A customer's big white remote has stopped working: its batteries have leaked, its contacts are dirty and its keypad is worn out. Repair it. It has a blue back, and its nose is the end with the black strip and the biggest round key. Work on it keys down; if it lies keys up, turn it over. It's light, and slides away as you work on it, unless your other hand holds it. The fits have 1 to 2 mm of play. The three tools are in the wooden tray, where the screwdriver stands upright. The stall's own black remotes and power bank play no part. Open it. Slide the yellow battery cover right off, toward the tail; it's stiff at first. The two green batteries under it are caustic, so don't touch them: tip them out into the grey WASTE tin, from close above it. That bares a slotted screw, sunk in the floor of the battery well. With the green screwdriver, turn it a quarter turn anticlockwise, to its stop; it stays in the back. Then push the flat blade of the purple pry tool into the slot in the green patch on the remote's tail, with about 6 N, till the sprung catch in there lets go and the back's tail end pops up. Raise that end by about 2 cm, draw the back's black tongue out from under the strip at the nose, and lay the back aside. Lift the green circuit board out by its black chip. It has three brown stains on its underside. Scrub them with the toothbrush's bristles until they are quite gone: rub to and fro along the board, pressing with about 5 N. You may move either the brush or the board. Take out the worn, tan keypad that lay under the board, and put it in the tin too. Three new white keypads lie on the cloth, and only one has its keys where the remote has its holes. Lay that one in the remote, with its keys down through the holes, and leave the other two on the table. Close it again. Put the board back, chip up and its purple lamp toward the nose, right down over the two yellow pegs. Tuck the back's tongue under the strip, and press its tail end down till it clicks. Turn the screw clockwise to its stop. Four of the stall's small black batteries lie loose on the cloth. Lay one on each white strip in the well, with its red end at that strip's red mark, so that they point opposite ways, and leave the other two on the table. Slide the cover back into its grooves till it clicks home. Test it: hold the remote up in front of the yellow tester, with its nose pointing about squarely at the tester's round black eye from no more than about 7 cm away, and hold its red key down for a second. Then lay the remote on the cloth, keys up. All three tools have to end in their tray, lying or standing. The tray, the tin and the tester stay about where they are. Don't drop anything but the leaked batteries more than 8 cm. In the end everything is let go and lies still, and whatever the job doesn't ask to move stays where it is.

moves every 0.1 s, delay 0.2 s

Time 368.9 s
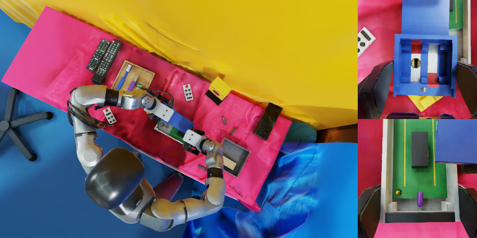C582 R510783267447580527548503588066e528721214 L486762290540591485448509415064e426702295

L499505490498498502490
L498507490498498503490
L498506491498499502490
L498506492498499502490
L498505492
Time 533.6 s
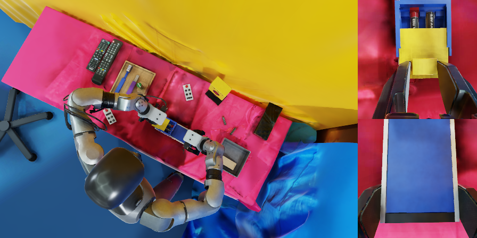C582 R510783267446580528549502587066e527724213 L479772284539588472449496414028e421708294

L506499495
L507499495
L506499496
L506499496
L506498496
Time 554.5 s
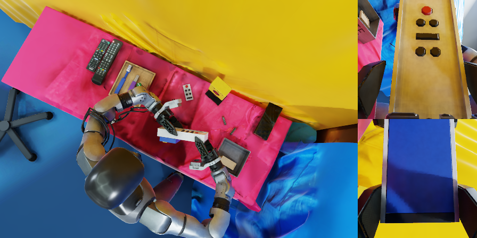C582 R518740268449495586470408477066e527719191 L502745268567496426469407478081e434730289

L500500500500499501460
L500500500500499501460
L500500501500500501460
L500501501500500501460
L500501501500500501460
L500501501500500501460
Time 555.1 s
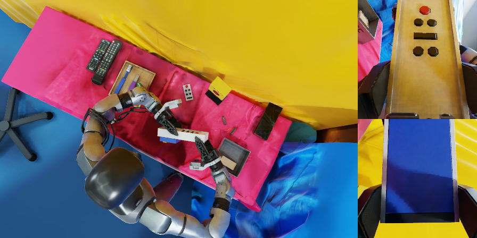C582 R518740268449495586470408477066e527719191 L502745268567495426469407478066e433730289

hold
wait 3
R499500500500500500516
R499500500500500500516
R499500500500500500514
R501502500
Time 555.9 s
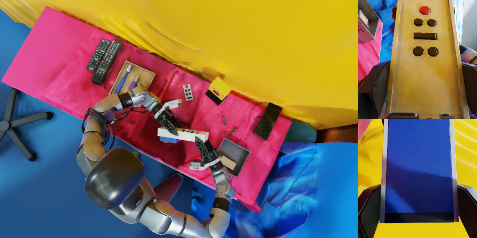C582 R518740268449495586470408476073e527719191 L502745268568496426470407478066e434730289

R501502500
R501502500
R501502500
R504503495
R507503490
R509504485
R510505484
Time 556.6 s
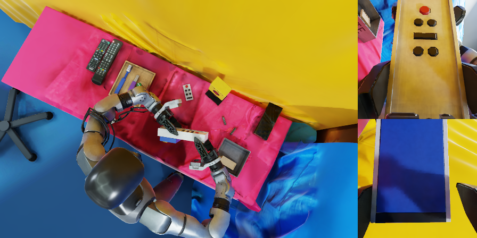C582 R518739268449494586470408476081e527718190 L502745268567496426471407478066e434730289

R509505483
R510505483
R510506483
R509506485
R505506490
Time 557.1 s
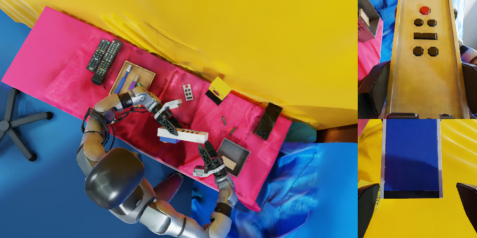C582 R522739262449493586470408475081e527716188 L502745268567496426470407478066e434730289

R503506494497500499500
R501507496497500499460 L502502504508498502490
R501507497497500499460 L504505508515497505490
R501507497497500499460 L505505510520496506490
R501507497497500499460 L506503509520496506490
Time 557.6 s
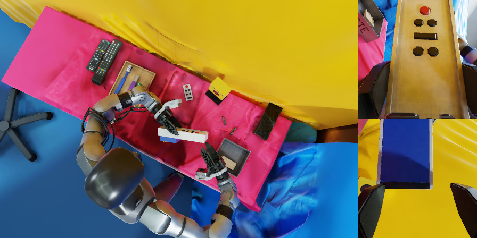C582 R523739259449492586471408474058e527715187 L502747269569502427473408472066e433729289

R501506497497500500463 L506504509520494506490
R501507498497501500479 L507503509519494506490e496499500
R501507498496501500500 L507502509519492505490e495502499
R501507498496501499500 L506503510519491505490
R501503503494502502500 L504504508516491504490
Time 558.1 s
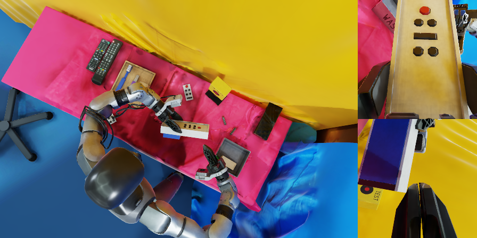C582 R523739259449492586470408474000e527715187 L505750274573531439487419443066e431726291

R501499508492503504500 L504500505511492502490
R501496512490504507500 L504499504509492500490
R501495512490505507500 L504499505509493500490
R501496512490505507500 L504500506509492500490e498511495
R500495513489505508500 L504500506509491501490e499513493
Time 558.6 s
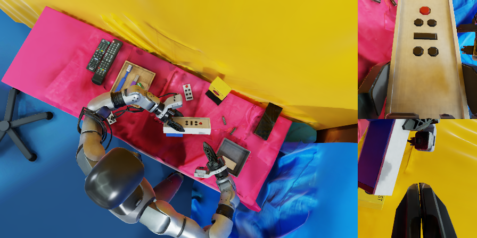C582 R523737263453496588476405483000e528714187 L506752278577548457500433426066e429727290

R500495514489506508500 L504500506509490501490
R500497510491505507500 L503499506508492500490
R501499511490506508500 L505499505508490500490
R501499513487507510500 L506500506510486501490
R501499511489505508500 L505499504508488501490
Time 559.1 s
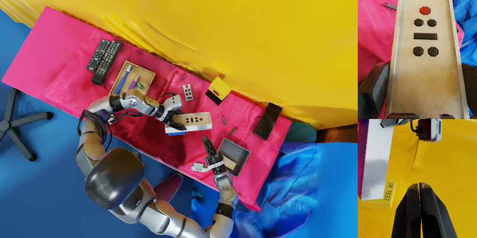C582 R523735268460502592485401495000e528712187 L507754280579554472511443419066e428731288

R501502510488506509500 L504499505508487501490
R502505511486507511500 L505501508509484501490e506518488
R500506512484509514500 L505502508509481502490e509522484
R501508511483510514500 L505501511511479502490
R501509510482509514500 L503500514512478503490
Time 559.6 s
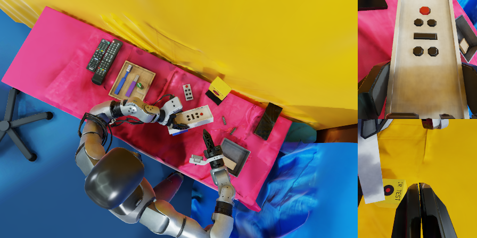C582 R523734273468512594500401513000e529710188 L509755283580559496530454416066e428735285

R501509510482509514500 L503502512511478503490
R501510510483509514500 L502504509510478504490
R500511509483510515500 L502504509510478504490
R500511509483510514500 L500502506507485502490
R500511509482509514500 L499501502504493501490
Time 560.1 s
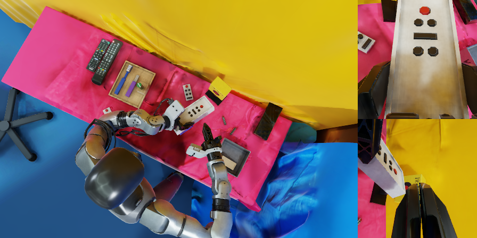C582 R524736279477528593524409533000e530710191 L511756288573561529557468424066e434742279

R500511510482509514500 L498501501502498501490
R500511509482509514500
R500512508482509514500 L500500498
R501512508483509514500 L500500497
R501511508483510514500 L500500497
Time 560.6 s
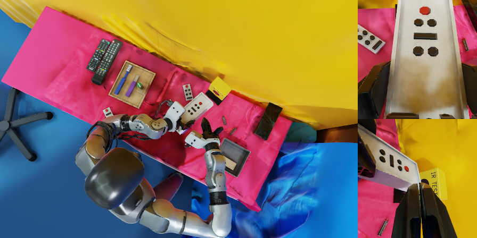C582 R523738284482545587547426548000e531711197 L511756289569561538564471429066e436743277

R503511509482510514500
R503511508482510514500
R503511508483510513500
R504509504488507508500
R504507504489506507500
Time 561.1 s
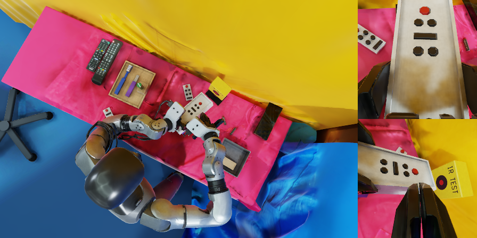C582 R522741288481560577568451555000e532711207 L511756289569561539564472429066e436743277

R504506505489506508500
R501504506490506508500
R503505505490506508500
R503505505490505507500
R502504506491505507500
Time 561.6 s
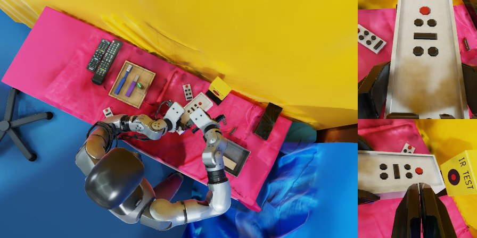C582 R522743291479569569578470554000e531710215 L511756289569561539565473429066e436743277

R503504504492505505500
R503503503493504505500
R503502504494504504500
R502502504494503504500
R501501504494503504500
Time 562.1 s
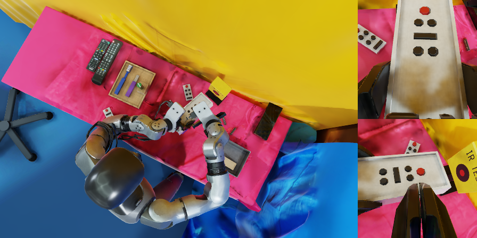C582 R522744293476575562585484551000e529709221 L511756289569561539565473429066e436743277

R502501504494503504500
R502501504495503503500
R502501504495503503500
R501501504495502503500
R501501504494502503500
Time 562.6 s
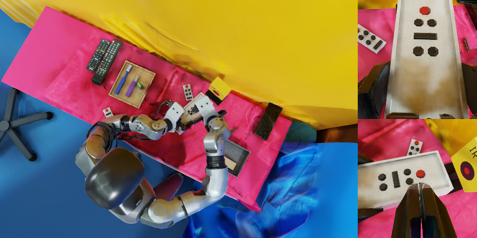C582 R522745295474578557588495547000e527708226 L511756289569561539565473429066e436743277

R502501504494503503500
R503502504494503503500
R503501503495503503500
R504501501497502500500
R504499500
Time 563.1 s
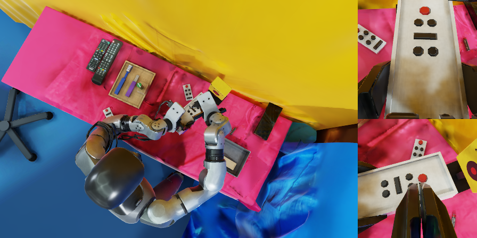C582 R521746296469580552590506543000e525706231 L511756289569561539565473429066e436743277

R503499500
R503499501
R503498501
R503498501
R502498501
R503498501
R502498501
R502498501
R502498501
R503498501
R503498501
R503499501
R502499501
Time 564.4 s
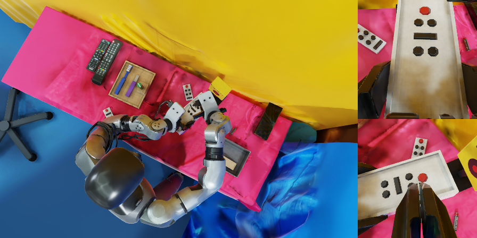C582 R521746296470580551590507542000e524706232 L511756289569561539565473429066e436743277

R502499501
R502498501
R501498501
R502498501
R502498501
R502498501
R502498501
R502498501
R502498501
R502498501
R501502503
R500506505
R499508506
R500507505
R501508504
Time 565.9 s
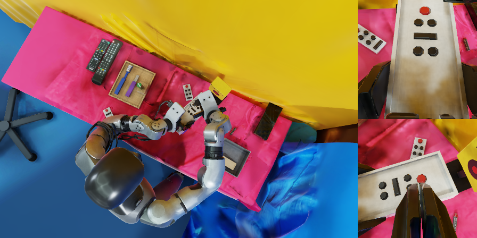C582 R521747297470580551590506542000e524706232 L511756289569561539565473429066e436743277

R501509504500500498500
R500509504
R500508503
R500508503
R501507502
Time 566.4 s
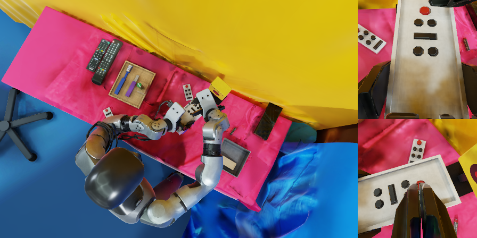C582 R520750299471580552590505542000e522708234 L511756289569561539565473429066e436743277

R502507501
R502506499
R501506499
R501506499
R501506499
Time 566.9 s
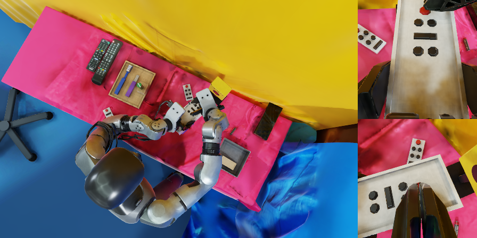C582 R521752300471580552591505542000e522709235 L511756289569561539565473429066e436743277

R501506499
R502507498
R502508498
R502508498
R503508497
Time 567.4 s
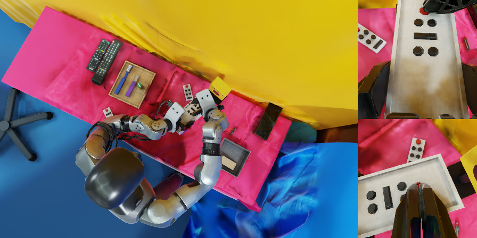C582 R521753300471580553590505543000e522709235 L511757289569561539565473429066e436743277

R503509497
R503509497
R503508497
R503508496498501498500
R503508496498501498500
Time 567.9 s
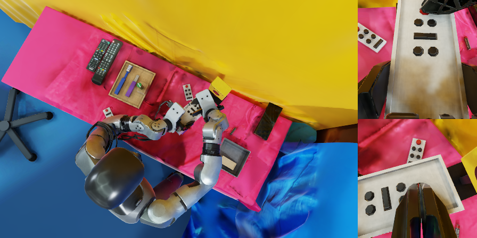C582 R520754300470579553590505543000e522710234 L511757289569561539565473429066e436743277

R503508496498501498500
R504507495497501499500
R504507495497501499500
R504507495497501499500
R504507496497501499500
R504507496497501499500
R503507496497501499500
R503507496497501499500
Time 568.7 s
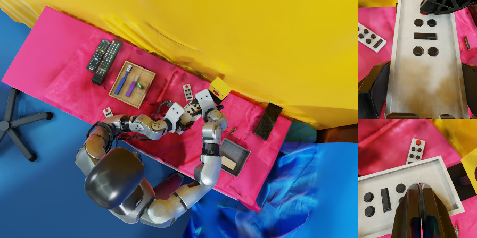C582 R520754300471579553590504544000e522710234 L511757289569561539565473429066e436743277

R503507496497501499500
R503507496497501499500
R503507495498501498500
R503507496
R503506496
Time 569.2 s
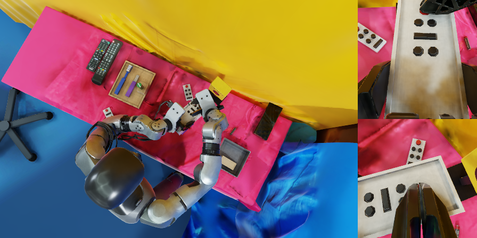C582 R520754300470579553590504544000e522710234 L511757289569561539565473429066e436743277

R503506496497501499500
R503506496497501499500
R503506496
R502506496
R503506496
R502505496
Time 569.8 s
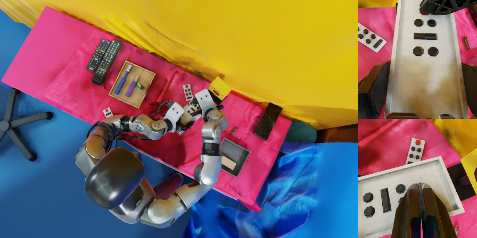C582 R520754301471580553590503544000e522710234 L511757289569561539565473429066e436743277

R502505497
R501504497
R502505497
R500498498
R500492499
R499488500
R498488500 L499503501
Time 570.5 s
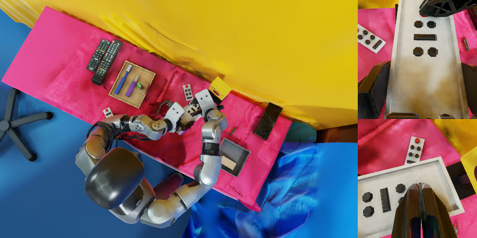C582 R521754300472580552590503543000e522710235 L511756289569561539564472428066e436743277

R499486498 L499504500
R500483497 L499504499
R500480497 L498505498
R499479497 L498506497
R499478497 L498506497
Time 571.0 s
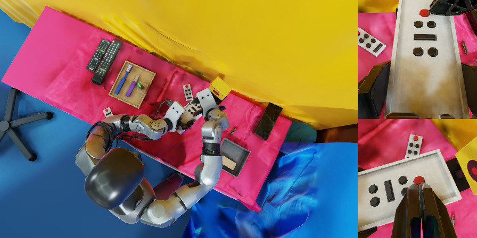C582 R522750299474582550591503541000e522707234 L511755290570559540565472429066e437743277

R499477498 L498506497
R498483500 L498506497
R499483499502499501500 L497508497500503503490
R500482497502499501500 L495510497500506503490
R501478496503499501500 L494511496501508504490
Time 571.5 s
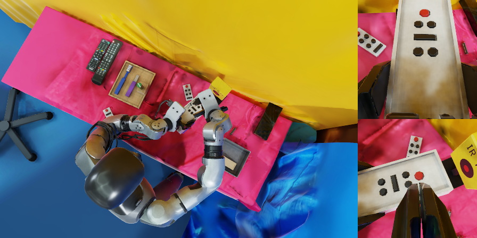C582 R523744297474583550591503542000e524704233 L511755290570559540565472429066e436743277

R500478496503499501500 L493512497500508504490
R500478496503499501500 L493511496500508504490
R499477496 L492512496500508504490
R500478496 L492511496500508504490
R499483499 L490514497500510505490
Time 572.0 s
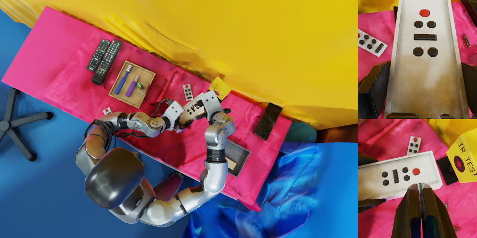C582 R524738294474582551591503541000e525701230 L510757290572560535559476423066e433742279

R498490501 L487516498501513506490
R497493502 L485518499502515506490
R498494502 L485519498502516506490
R498494502 L485519498502515507490
R498494502 L485519498502515507490
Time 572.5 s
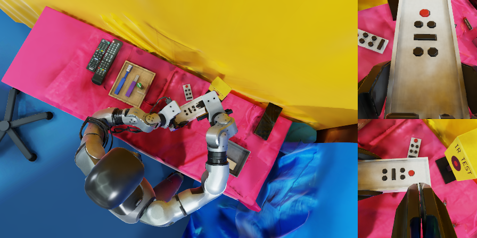C582 R525734293474582551591503541000e526699229 L506760290574562525546481413066e428739282

R498494502 L484519499502514507490
R498494502 L485518501502513507490
R498494502 L486517501502512506490
R498494502 L488515502501510506490
R498494502 L488513503502508505490
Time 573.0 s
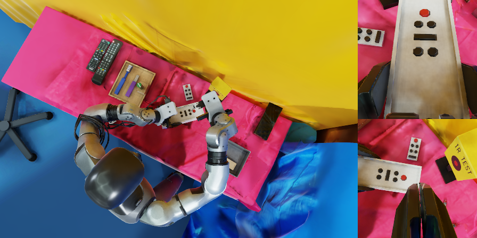C582 R525734293474582551591503541000e526699229 L501766289574566512526488404066e423735285

R498494502 L489512502501508505490
R498494502 L489513503501507505490
R498496502 L490512503501506504490
R499497501 L490511504501505504490
R500498501 L491509504501504504490
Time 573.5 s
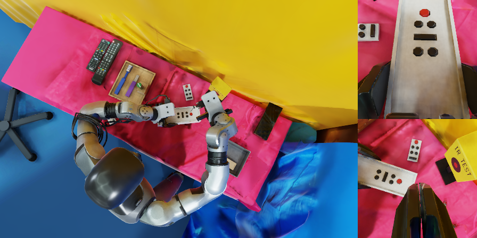C582 R524733293473581552591503542000e526698229 L497769289572570503513492401066e420732286

L492509503500503504490
L492508503500503503490
L492508504500503503490
L492507505501502503490
L492508504501502503490
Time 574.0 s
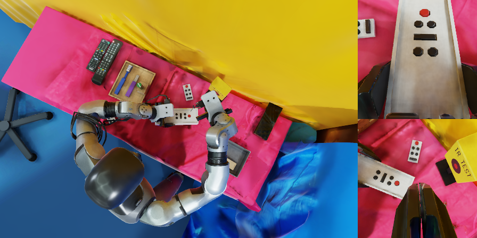C582 R524733293473581552591503542000e526698229 L496771289570571499505493400066e420730287

L492508504501502503490
L492507504500502503490
L492508505500502503490
L492508505500502503490
L493507505501502503490
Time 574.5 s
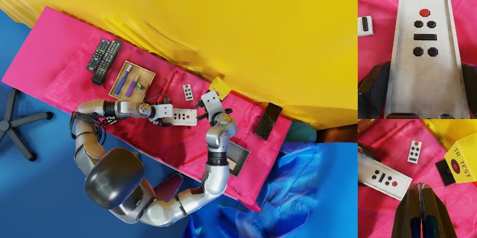C582 R524733293473581552591503542000e526698229 L494773289569573496499495400066e419729287

L493507505501502503490
L492507505501502503490
L492507505
L493505505
L495504504
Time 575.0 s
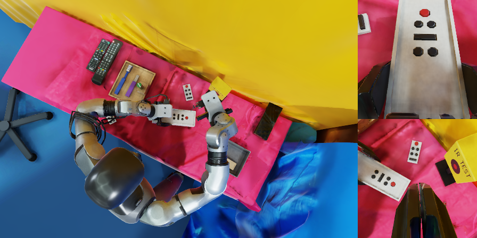C582 R524733293473581552591503542000e526698229 L493774289567574493493497400066e419728288

L495504504
L495504504
L495504504
L495504504
L495504504
L495504504
L496504503
L497504501
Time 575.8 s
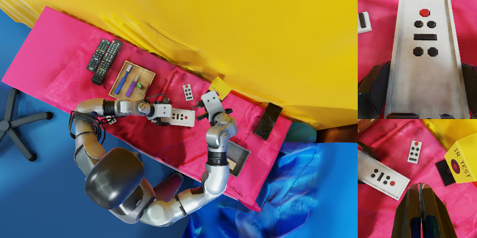C582 R524733293473581552591503542000e526698229 L492774290567574493493497400066e418728288

L498503500
L498502500
L498502500
L499502500
L499502500
L499502500
L499501499
L499501499
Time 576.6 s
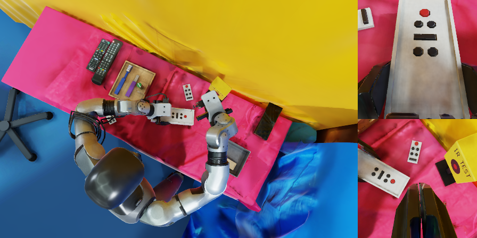C582 R524733293473581552591503542000e526698229 L491775290566575494494497400066e418728288

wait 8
L500502500
L500504500
L500504500
L500505500
L501505500
L501505500
L500506500
L499508499
